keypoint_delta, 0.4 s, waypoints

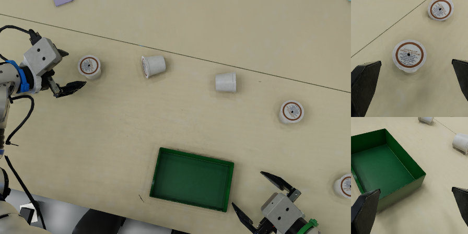R 148 761 38, -61 45 65, 69 -9 72, 80. L -217 757 292, 65 64 42, 55 0 -84, 74. Camera 846, 0 97 24, 100 0 0

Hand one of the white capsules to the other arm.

L508501505494501517488503502
